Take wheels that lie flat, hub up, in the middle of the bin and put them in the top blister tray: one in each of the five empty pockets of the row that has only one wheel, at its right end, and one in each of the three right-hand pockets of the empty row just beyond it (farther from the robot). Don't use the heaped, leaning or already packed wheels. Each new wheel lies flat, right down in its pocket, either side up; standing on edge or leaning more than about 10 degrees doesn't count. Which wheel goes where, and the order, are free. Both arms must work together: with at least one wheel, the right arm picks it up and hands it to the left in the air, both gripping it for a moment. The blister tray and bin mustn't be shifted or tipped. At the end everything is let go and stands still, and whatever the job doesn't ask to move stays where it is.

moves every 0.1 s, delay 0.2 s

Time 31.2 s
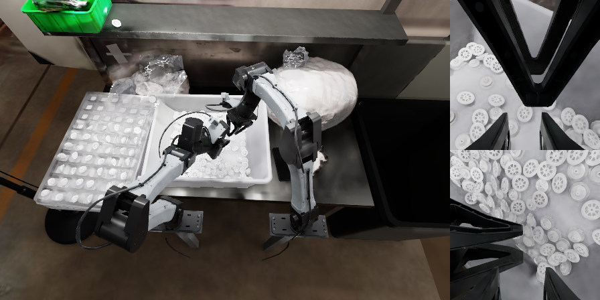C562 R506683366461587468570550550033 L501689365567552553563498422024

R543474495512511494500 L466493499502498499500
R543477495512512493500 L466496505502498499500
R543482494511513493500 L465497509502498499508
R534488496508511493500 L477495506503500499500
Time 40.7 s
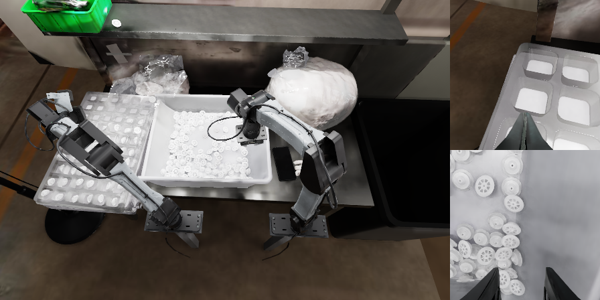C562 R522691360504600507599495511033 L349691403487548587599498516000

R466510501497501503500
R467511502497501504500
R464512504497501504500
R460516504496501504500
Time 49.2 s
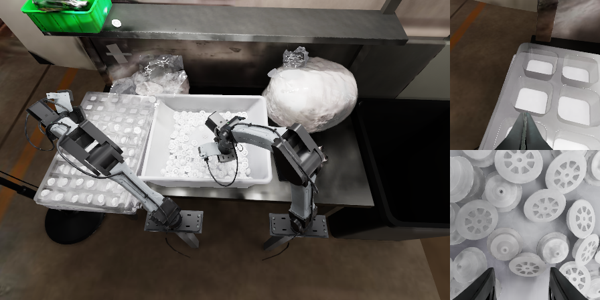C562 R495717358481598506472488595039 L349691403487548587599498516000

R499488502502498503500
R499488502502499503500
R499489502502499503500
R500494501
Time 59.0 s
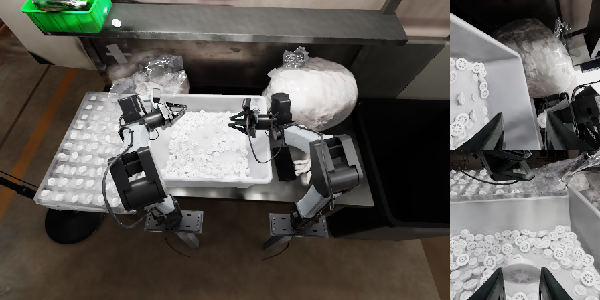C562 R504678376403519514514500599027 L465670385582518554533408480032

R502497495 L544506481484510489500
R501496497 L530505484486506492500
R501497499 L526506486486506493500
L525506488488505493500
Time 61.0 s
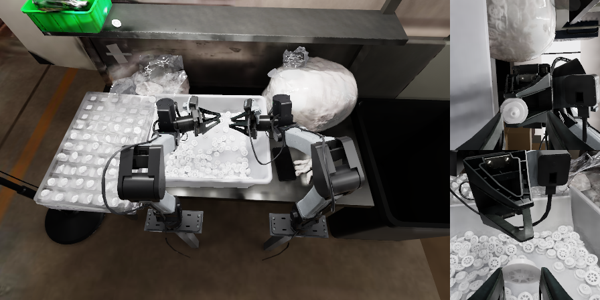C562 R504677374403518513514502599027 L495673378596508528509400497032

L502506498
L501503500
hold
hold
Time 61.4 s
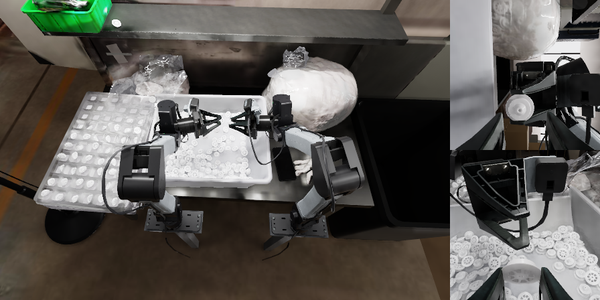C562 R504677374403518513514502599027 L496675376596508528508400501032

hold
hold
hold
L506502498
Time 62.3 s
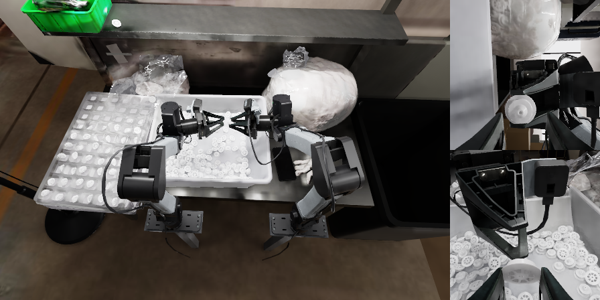C562 R504677374403518513514502599027 L499675376596508528509400499032

L505504501
L505504501
L506504501
L506503500
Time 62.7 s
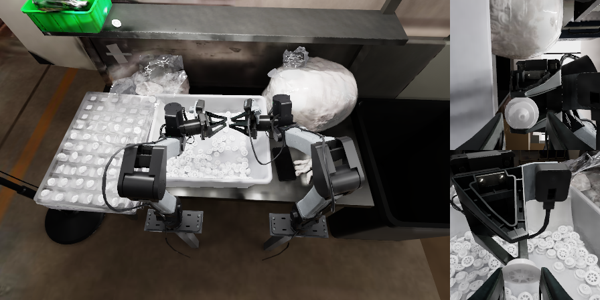C562 R504677374403518513514502599027 L501676375596508528509400500032

L504503501
L501503501
L500503501
L500502501
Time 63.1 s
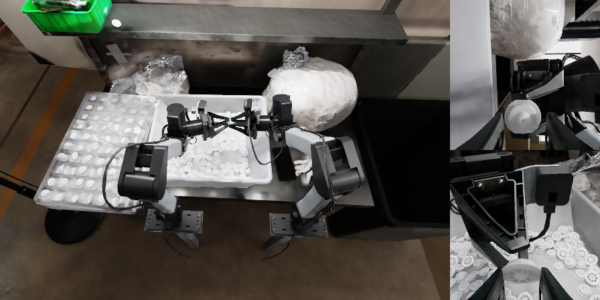C562 R504677374403518513514502599027 L503676375596508528509400500032

L500502501
L500502501
hold
hold
hold
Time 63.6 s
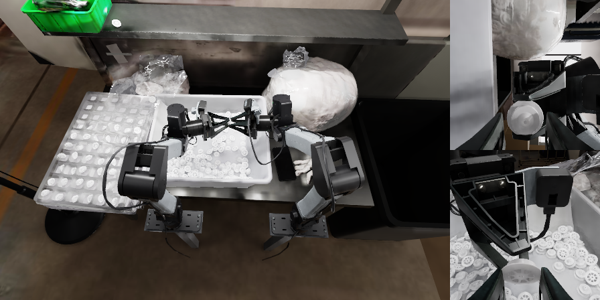C562 R504677374403518513514502599027 L503677375596509528509400501032

hold
L500499500
L500499501
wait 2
L500498501500500500495
L500498501500500500495
L500498501501500500492
L500498501501500500492
L500498501500500500492
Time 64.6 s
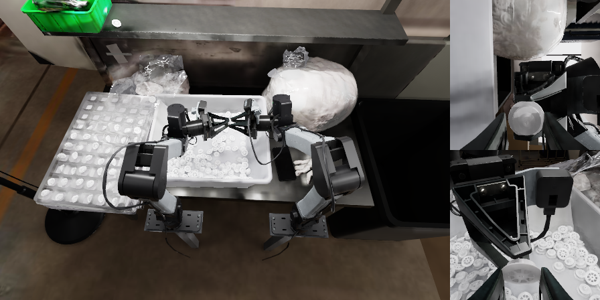C562 R504677374403518513514502599027 L503677376595509528509400501027

L500498501500500500492
L500498501501500500492
L500498501501500500495
L500499501501500500495
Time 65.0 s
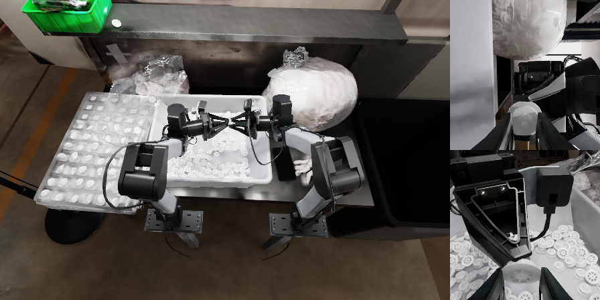C562 R504677374403519514514502599027 L503677376596509528509400501020

L500499501501500500506
hold
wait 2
L500499501500500500514
L500499501500500500507
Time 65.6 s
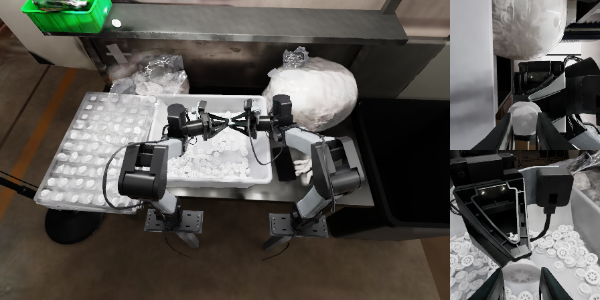C562 R504677374403519514514502599027 L503677376596509528509400501020

hold
hold
hold
hold
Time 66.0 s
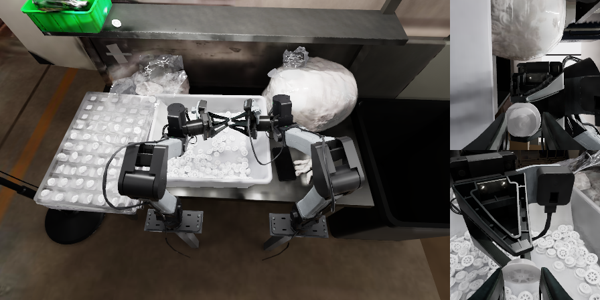C562 R504677374403519514514502599027 L503676376596509528509400501027

hold
L501500499
L502500499
L502500499
L502500499
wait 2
L501500499500500500495
L501500499500500500495
L501500499500500500492
L500500499500500500492
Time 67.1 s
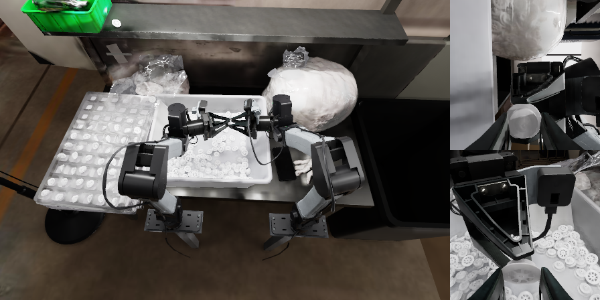C562 R504677374403518513514502599027 L503677376595509528509400501024

L500500499500501500492
L500500499500501500495
L500500499500501500495
L500500499500501500506
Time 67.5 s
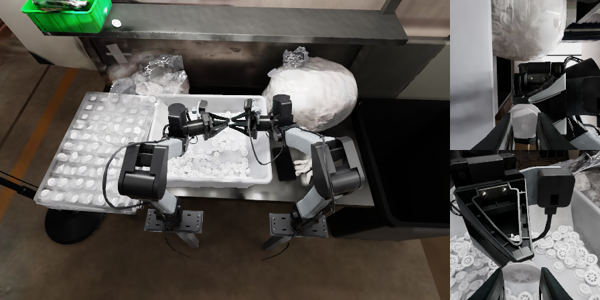C562 R504677374403518513514502599027 L503677376595509529509400501020

hold
hold
hold
R500500500500500500520
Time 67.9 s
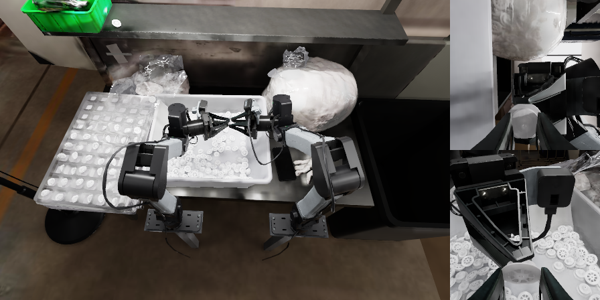C562 R504677374403518513514502599027 L503677376595509529509400501020

R500500500500500500520
R500500500500500500511
hold
hold
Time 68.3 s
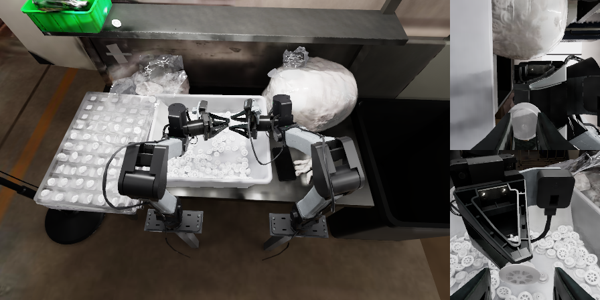C562 R504677374403518513514502599046 L503677376596509528509400501020

hold
R507499499
R513498498
R522495496500501500500 L492499502
R525492495501501499500 L485498504
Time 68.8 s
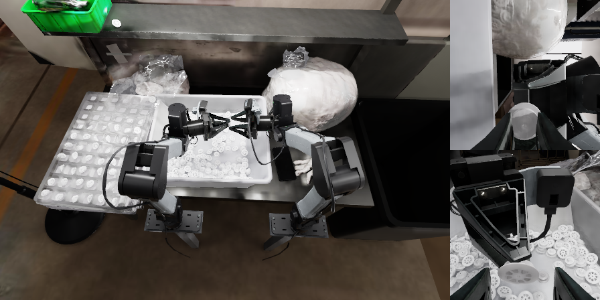C562 R505677374403519514514503599046 L504677375596509527509400501020

R527490493499506497500 L473495506502497502500
R527489494498510495500 L464492509505494504500
R527488495497513494500 L458487508510492506500
R528493498496514493500 L457482509515491508500
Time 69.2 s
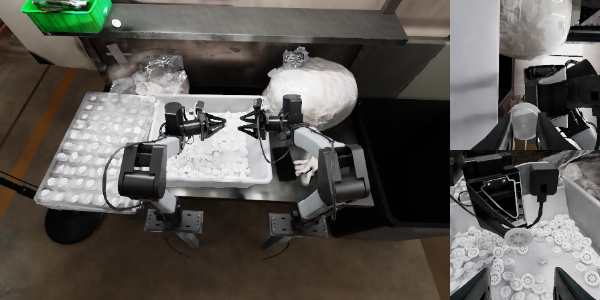C562 R514675373404522517519509598046 L498678376595512529510401507020

R528496501495515492500 L457482509517490510500
R527497503495515492500 L457483510517490511500
R526495503496516491500 L456484511517489512500
R523496503496515492500 L459486511517489512500
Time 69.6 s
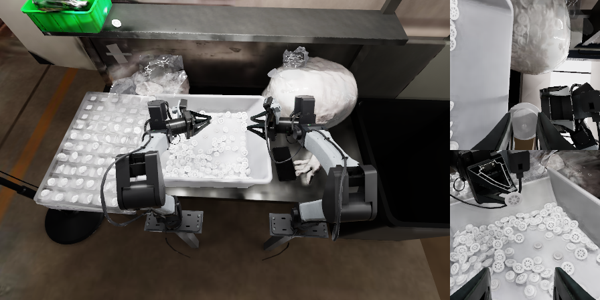C562 R522671370408529527533515593046 L484676379590518540517402507020

R523496503495515492500 L458487511516489513500
R523497504493516492500 L456489511514487514500
R522498504493516492500 L457490511513487514500
R523498503493517492500 L457491510512487515500
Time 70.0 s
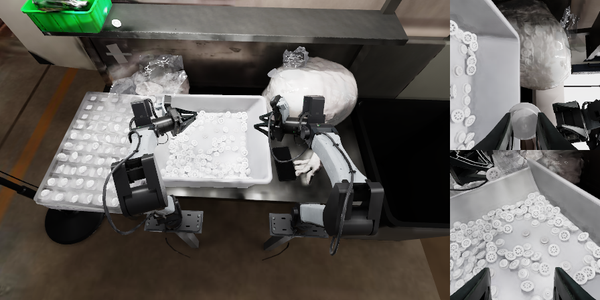C562 R529669369415537538546517587046 L471673381583522551526403499020

R525498502492518492500 L455492510511487514500
R525498503492517493500 L456493510511487514500
R526497503492517493500 L456495510508488515500
R526498502492516492500 L455499509505489515500
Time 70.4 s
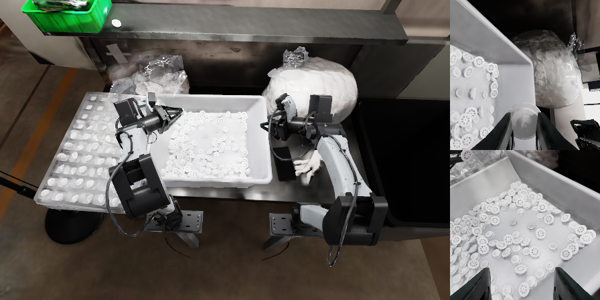C562 R535667368424546546560519578046 L458671384572526564538408495020

R526498501492516492500 L452500511504489516500
R527496501492516492500 L451504511503489517500
R529496500492516492500 L451506511501490517500
R530496500492516492500 L449506510501490518500
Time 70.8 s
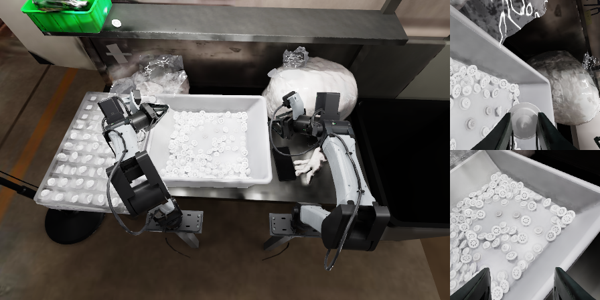C562 R541664368435555552571521567046 L444670387561532573550413496020

R523498501495513494500 L461506508501492514500
R523498501495512494500 L462507506500492514500
R525498498492513494500 L459508507499492514500
R529496498492515493500 L450508508499490516500
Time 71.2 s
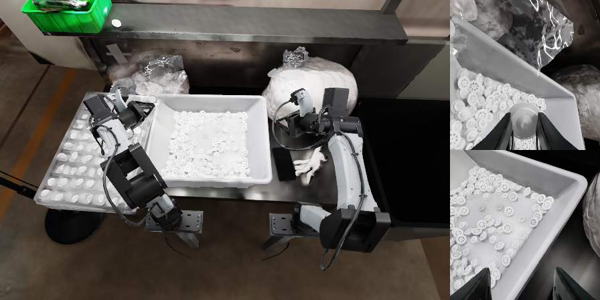C562 R548662367446563556580520556046 L431671389550539578562421500020

R523499501494512494500 L462508505499492512500
R524502501493512494500 L462509504498492512500
R527502499491513494500 L459509505498491513500
R531499499490515493500 L450510507498490515500
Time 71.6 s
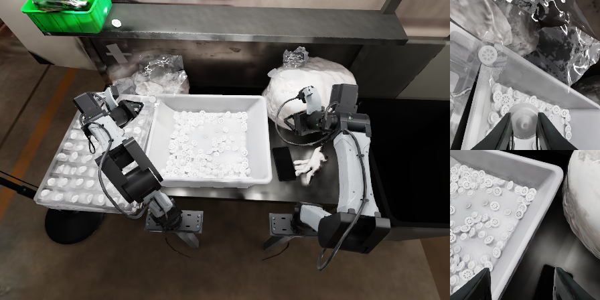C562 R554658366455568558587518546046 L420673391539545581571430505020

R524501501492511494500 L462509504498492512500
R525502501492512494500 L460509505498492512500
R527503499490513494500 L457509505497492513500
R531500498490515493500 L448510507496490515500
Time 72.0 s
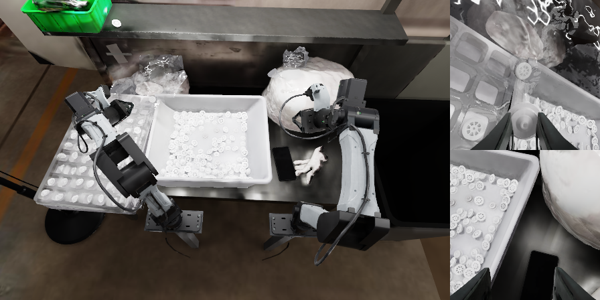C562 R561656364465574558592516535046 L409675393528550582578438511020

R525502500492512494500 L460509503496492512500
R524503499492512494500 L460510503494493512500
R525503498490513494500 L456510504493494513500
R529501498490515493500 L449514504491493514500
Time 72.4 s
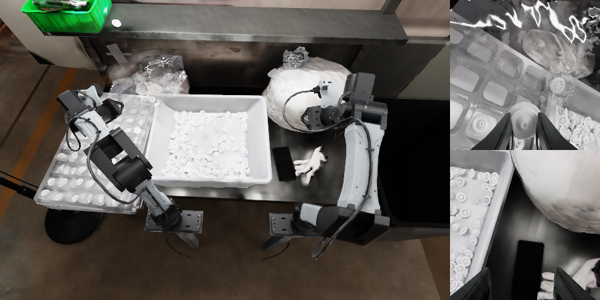C562 R567653363476579556596512524046 L398678395517555582583448518020

R524502500492512494500 L460514501492494511500
R523503499492512494500 L460514500492494512500
R524503498491512494500 L456513501491494512500
R526502497490513494500 L449515502490493514500
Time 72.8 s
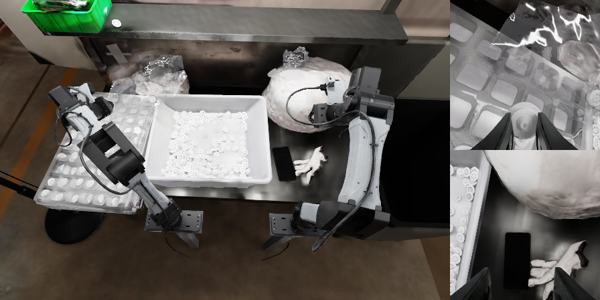C562 R573651362486584553599508514046 L386680398508562578588459524020

R522504499492511495500 L459515499491494511500
R518505500494509496500 L459516498491494511500
R515506499494508497500 L456515500491494512500
R514506499494507497500 L451516501490493513500
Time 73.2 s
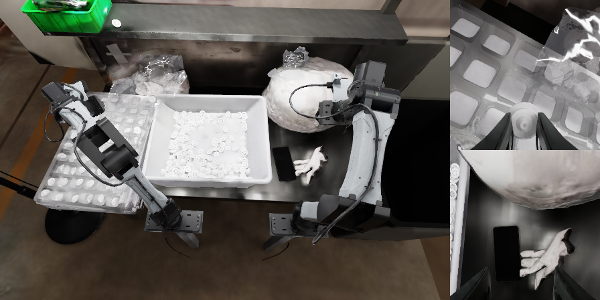C562 R578650362494587549600504504046 L375684400498568573591471530020

R513506500494506497500 L460516497491494510500
R511507500495505498500 L464514496491494509500
R509508501495504498500 L467511495492494508500
R507508501496503499500 L468510496493495508500
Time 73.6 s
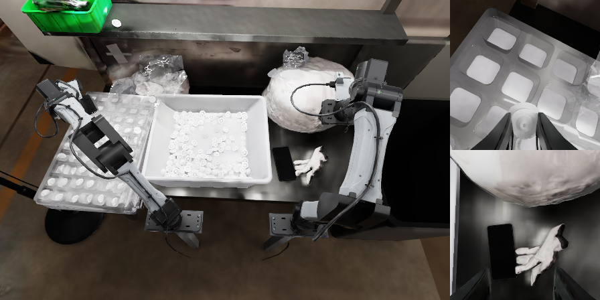C562 R580649361497588548600503501046 L365687402489572568592481534020

R507508501496503499500 L472511495494495507500
R506508500496503499500 L475511494494495506500
R505507500496502499500 L479510493495495504500
R503505500497502499500 L480509494495495504500
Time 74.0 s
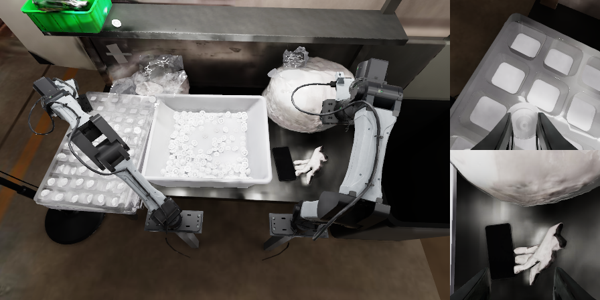C562 R581650361499588547600502499046 L357689403482575564593491537020

R502503500 L481509494496496503500
L481509494496496503500
L482510493496496503500
L485509493496496502500
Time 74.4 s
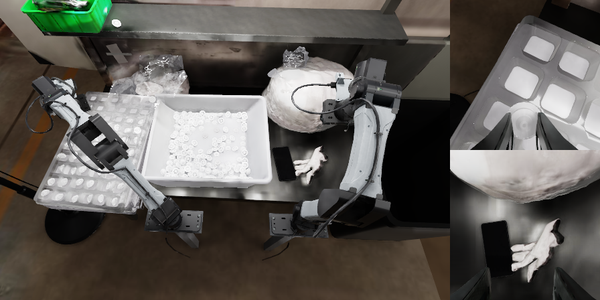C562 R582651361501590544600501497046 L354689403478575562592495538020

L487508492496496501500
L489506492497496501500
L490506493498496501500
L491506493498496500500
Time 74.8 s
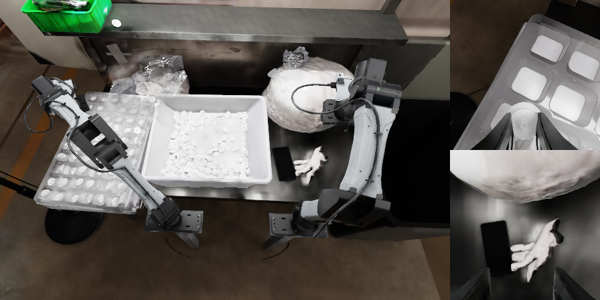C562 R582651361501590544600501497046 L352690403477576560592498538020

L491506493498496500500
L492506494498497500500
L494504496
L497502498
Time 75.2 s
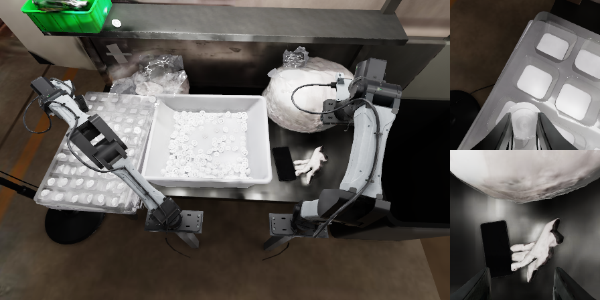C562 R582651361501590544600501497046 L351691402476577559592499540020

hold
hold
hold
hold
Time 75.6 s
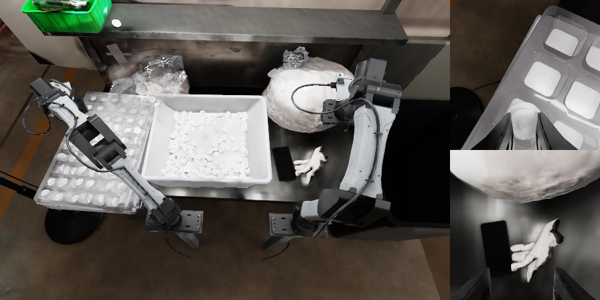C562 R582651361501590544600501497046 L349692401475578558591499541020

L499504499
L498510497
L498515496
L500521495
L504524496
L505522497
L505518498
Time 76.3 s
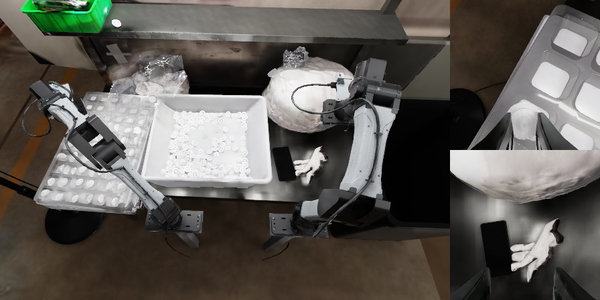C562 R582651361501590544600501497046 L347694401473577558591500542020

L505514498
L504511498
L504511498
L504511498499501498514
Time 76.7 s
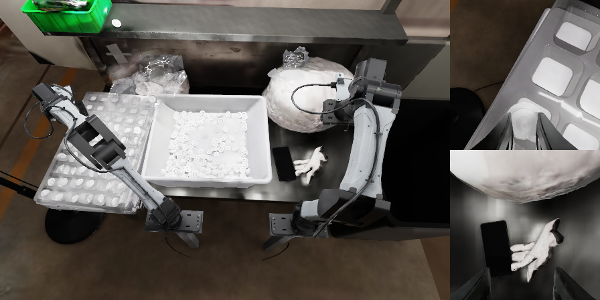C562 R582651361501590544600501497046 L348696401473577558591500542020

L504511498499501498506
L504509498
L503506499
L502503500
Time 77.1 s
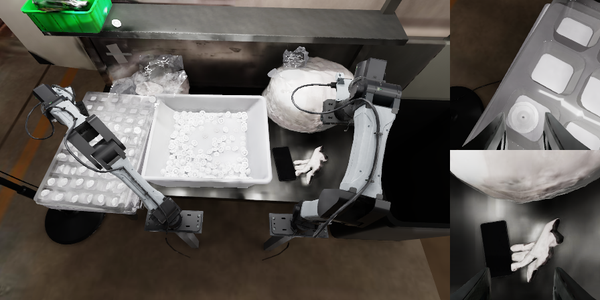C562 R582651361501590544600501497046 L348698400474577558591499542028

hold
hold
L501493501502501501500
L501485500503501502500
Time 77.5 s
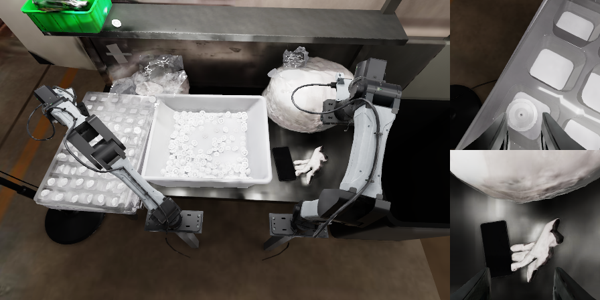C562 R582651361501590544600501497046 L348699400475578558591499542026

L501473500504500504500
L501460500506500506500
L515456498504502506500
L528452496503504506500
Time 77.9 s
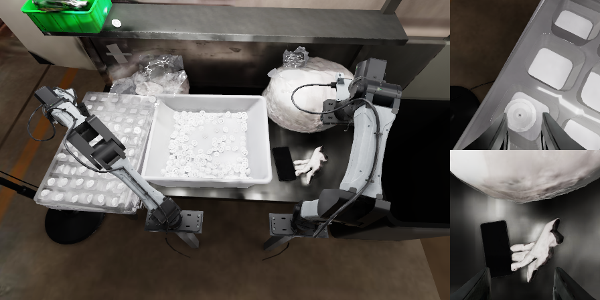C562 R582651361501590544600501497046 L349699400475577558591498541026

L540458497501505505500
L547467498500505504500
L552477500498505503500
L538481501498503503500
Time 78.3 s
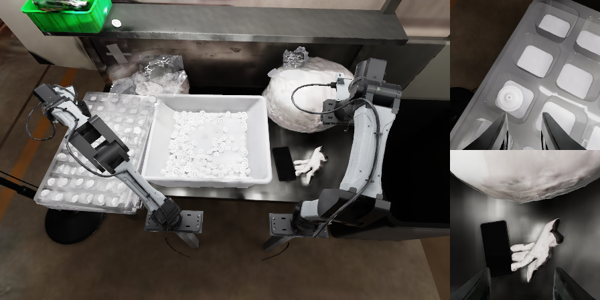C562 R582651361501590544600501497046 L355692397475576560592499539026

L534480499498503504500
L537480496498502504500
L546481496497503503500
L535479499499502503500
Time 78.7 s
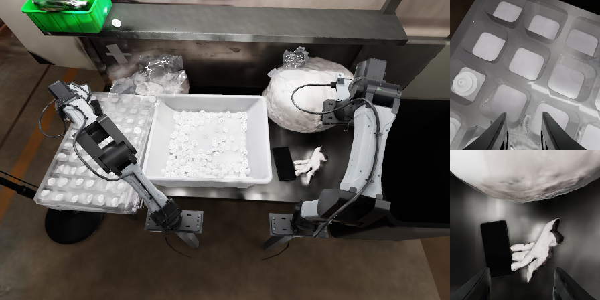C562 R582651361501590544600501497046 L368692397479579558594500534026

L534480498498502503500
L537483494497502502500
L546485494496503502500
L534482497499502503500
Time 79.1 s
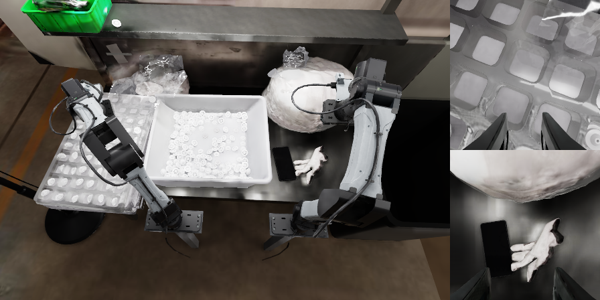C562 R582651361501590544600501497046 L380691397482581556596501529026

L533482497499501503500
L536485494498501502500
L545486493497502502500
L534484496
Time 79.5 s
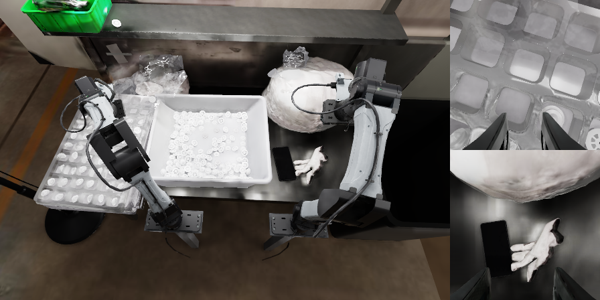C562 R582651361501590544600501497046 L391691396486584553597501524026

L532484495499500502500
L535487493498500502500
L544488493497502501500
L533486495
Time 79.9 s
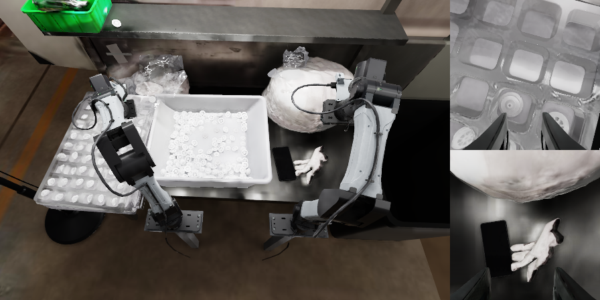C562 R582651361501590544600501497046 L403691395489586550598501520026

L531487495499500502500
L535489493498500502500
L544491492497501502500
L532489494
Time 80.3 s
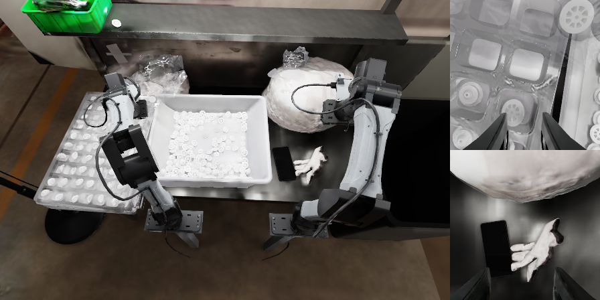C562 R582651361501590544600501497046 L415691394492588547599501516026

L530490493499500502500
L532493492498500502500
L542495491497502502500
L530492493
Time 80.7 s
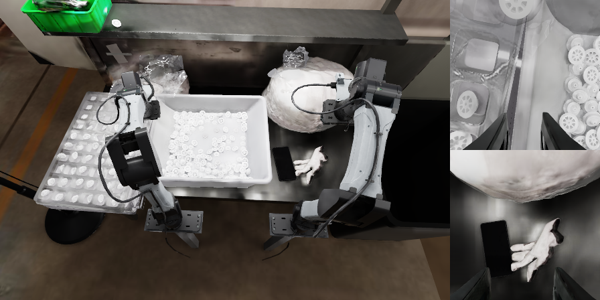C562 R582651361501590544600501497046 L427692394495590544599500511026

L528493493499500502507
L530495492499500502507
L540499491497501502500
L529496493
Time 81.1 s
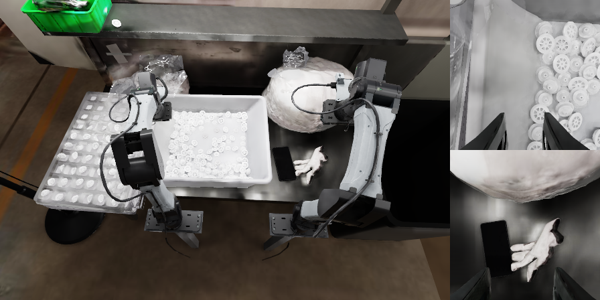C562 R582651361501590544600501497046 L438694393498592540600500507030

L527498494499499502500
L529503493499499502500
L538508491497501501500
L528505494
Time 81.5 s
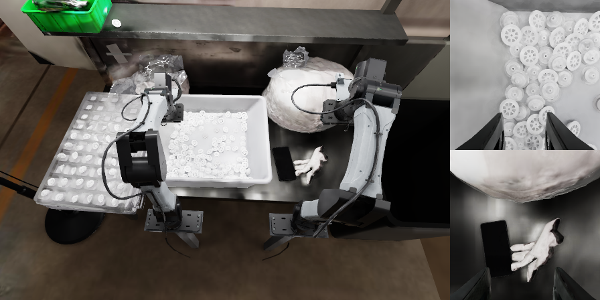C562 R582651361501590544600501497046 L450696391500593536600499503032

L526508496498500502500
L528514495497500502500
L536519494496502502500
L525513496
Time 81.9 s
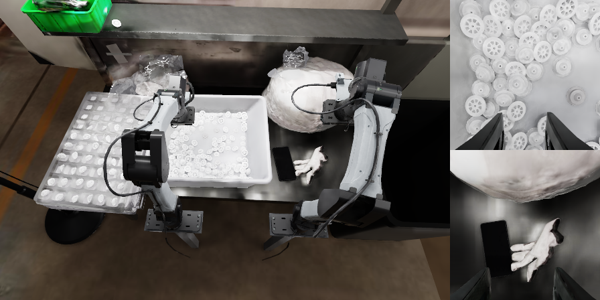C562 R582651361501590544600501497046 L460699390502594533600498499032

L521516497
L520521498501497502500
L522526495500498502500
L516522494499498503500
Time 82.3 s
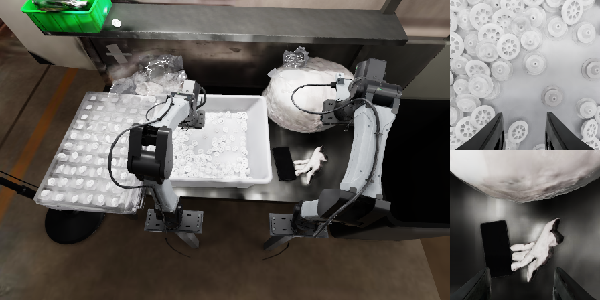C562 R582651361501590544600501497046 L470705389504595531600497496032

L511517496500497503500
L508514498501497503500
L507514498501498503500
L506513497500498503500
